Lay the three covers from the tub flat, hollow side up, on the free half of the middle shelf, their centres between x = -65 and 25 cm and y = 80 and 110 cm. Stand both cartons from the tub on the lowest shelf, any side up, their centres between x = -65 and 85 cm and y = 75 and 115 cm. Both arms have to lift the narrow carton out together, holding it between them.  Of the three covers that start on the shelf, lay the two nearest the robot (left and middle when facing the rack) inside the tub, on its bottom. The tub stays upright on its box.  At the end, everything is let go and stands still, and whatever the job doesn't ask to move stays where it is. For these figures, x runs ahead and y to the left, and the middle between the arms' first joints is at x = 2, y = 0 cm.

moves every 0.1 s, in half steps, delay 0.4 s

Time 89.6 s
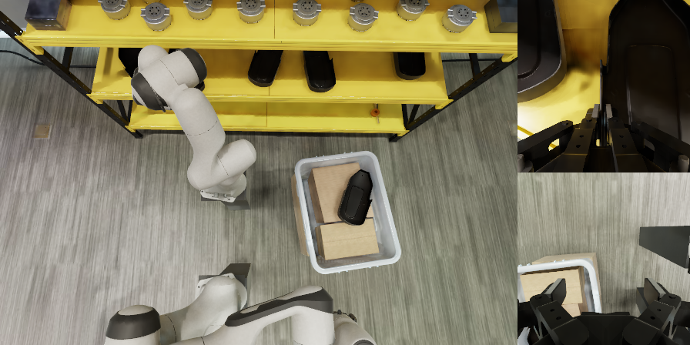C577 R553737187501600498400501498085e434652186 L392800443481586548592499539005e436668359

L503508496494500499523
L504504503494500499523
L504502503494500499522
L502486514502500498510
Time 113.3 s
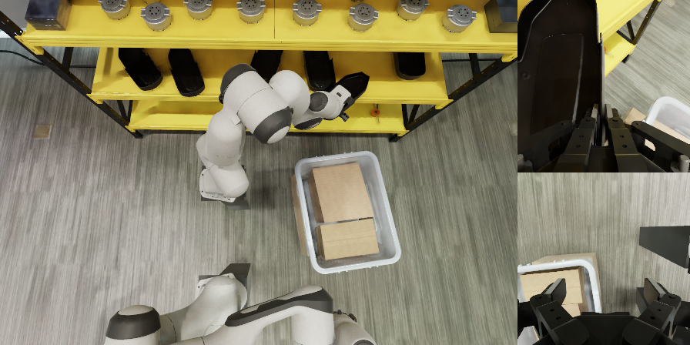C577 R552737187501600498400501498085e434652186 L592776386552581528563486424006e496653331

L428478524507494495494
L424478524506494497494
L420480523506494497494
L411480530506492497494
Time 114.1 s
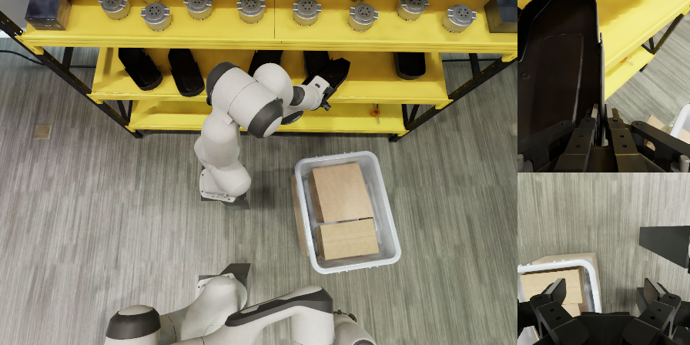C577 R552737187501600498400501498085e434652186 L572774399551578537570487429006e489651332

L423482516506490499494
L419482515506488501494
L415482515506486501494
L407484517506484501494
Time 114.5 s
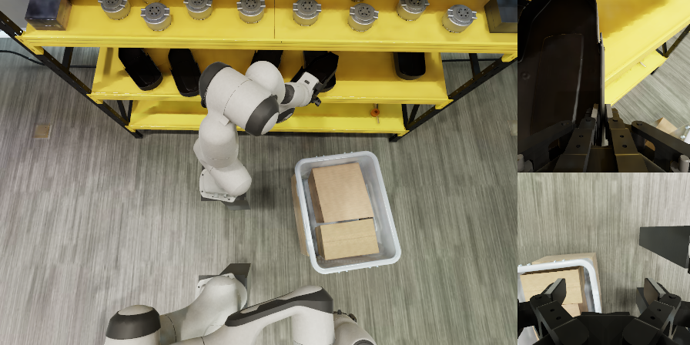C577 R552737187501600498400501498085e434652186 L561774405549577541573489433006e486650332

L422484511504488501494
L418484511504486501494
L414484512506484503494
L405486515506482503494
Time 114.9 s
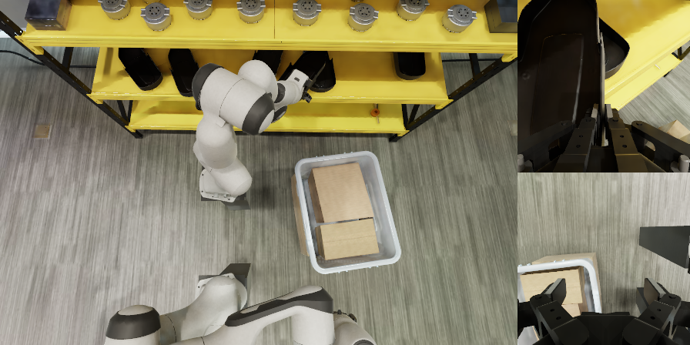C577 R552737187501600498400501498085e434652186 L550774410544577546578492438006e482649332

L423486505506486503494
L418488507504484503494
L414488508504482503494
L406490511505480505494
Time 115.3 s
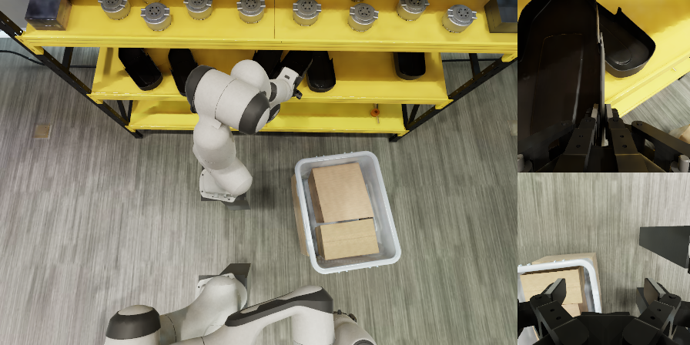C577 R552737187501600498400501498085e434652186 L539774414539578550583495444006e479648331

L422490507504484503494
L420492509504484503494
L417494513504482503494
L406496519503478505494
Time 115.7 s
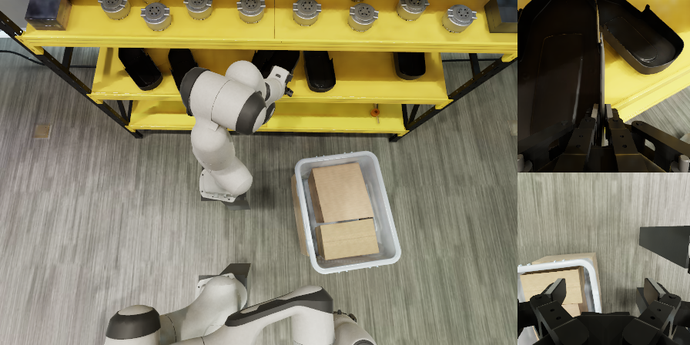C577 R552737187501600498400501498085e434652186 L527774417532578554587498452006e477648330

L423496514504482503494
L425500516502482502494
L421506519500480502494
L412512526499476504494
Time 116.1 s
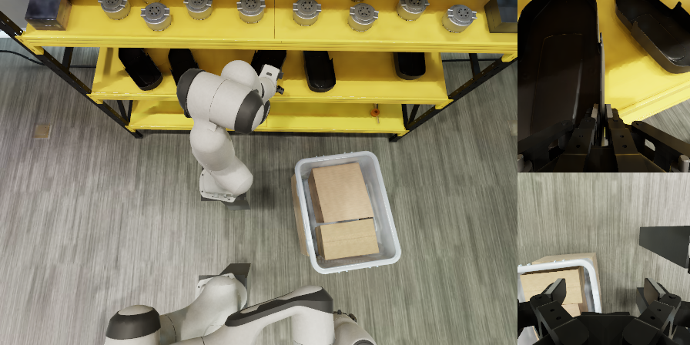C577 R552737187501600498400501498085e434652186 L515775420524579557592501460006e475647330

L426512522499480504494
L427522528497480504494
L428528537495478503494
L419534545494474503494
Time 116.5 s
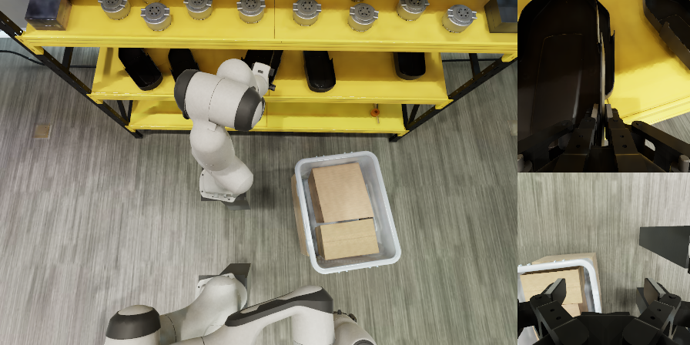C577 R552737187501600498400501498085e434652186 L505776424518579559595502469006e474648330

L436530542494478501494
L441534546492476499494
L443540549492476499494
L438546556490472497494
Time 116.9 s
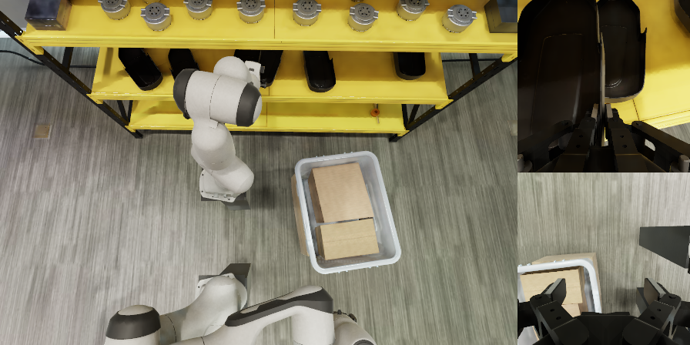C577 R553737187501600498400501498085e434652186 L493778427510580559598503479006e474648333

L449538547492478499494
L448544551490478497494
L452546552488478496494e502528561
L455546550489476494494
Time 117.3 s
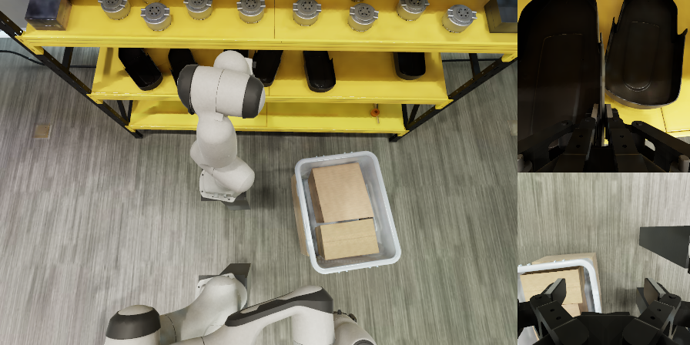C577 R553737187501600498400501498085e434652186 L484782433503583556600502491006e476650338

L470550544493484495494
L487552535497490495494
L501552524498494498494
L507548519
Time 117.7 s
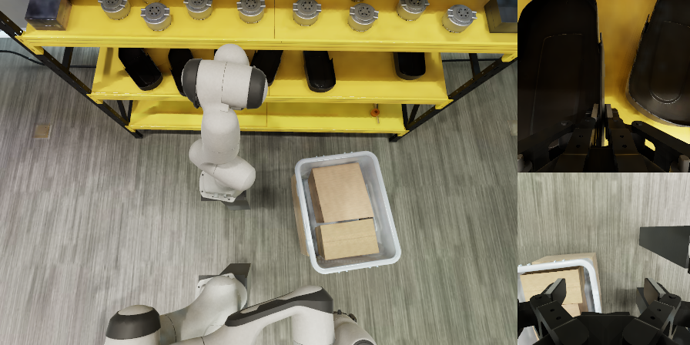C577 R553737187501600498400501498085e434652186 L475788440498585552600502502006e477653346

L510532517
L510524516
L507522511
L505524509
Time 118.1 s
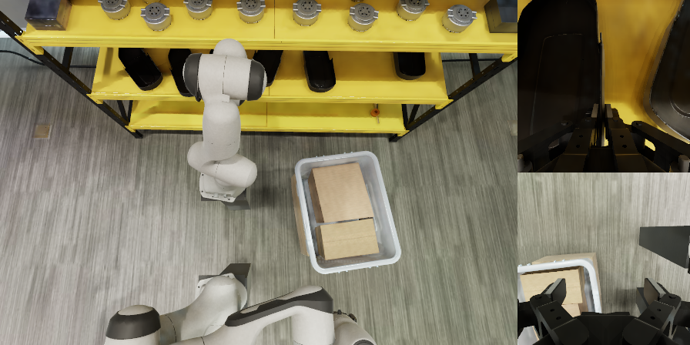C577 R553737187501600498400501498085e434652186 L471794444495587549600501508006e477657353

L505526509
L505524507
L505524505
L506524503
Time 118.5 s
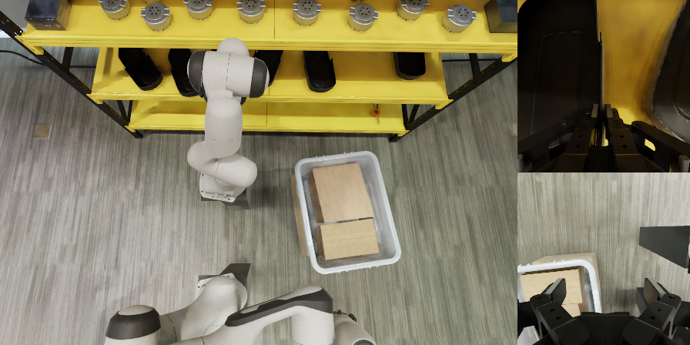C577 R553737187501600498400501498085e434652186 L472797446495587549600502508006e478660357

L506520503
L506518503
L506516501
L506514501
